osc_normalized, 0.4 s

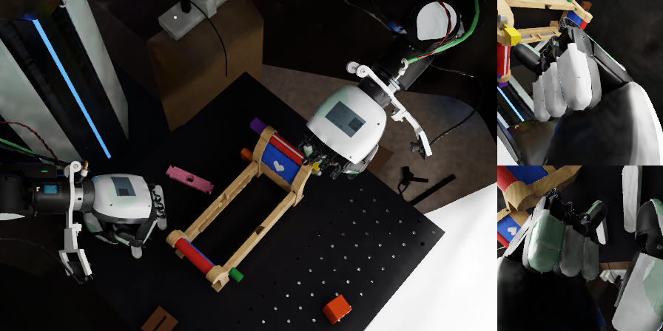R 320 -146 39, -13 10 -99, -57 -82 0, 34, tips 38 101 71, 39 42 76, 24 75 5, 40 72 -8, 55 70 -19. L 495 151 164, -35 -1 -94, -1 -100 1, 25, tips 17 -98 81, 18 -47 82, 14 -73 18, 31 -73 7, 48 -74 -3. Camera 647 -201 913, -28 30 -91, 73 68 0

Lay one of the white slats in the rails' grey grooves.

[-0.003, -0.001, -0.024, -0.003, 0.008, 0.002, 0.36, 0.000, 0.000, 0.000, 0.000, 0.000, 0.000, 0.000, 0.000, 0.000, 0.000, 0.000, 0.000, 0.000, 0.000, 0.000, -0.001, -0.009, -0.002, 0.008, 0.006, -0.010, 0.36, 0.000, 0.000, 0.000, 0.000, 0.000, 0.000, 0.000, 0.000, 0.000, 0.000, 0.000, 0.000, 0.000, 0.000, 0.000]
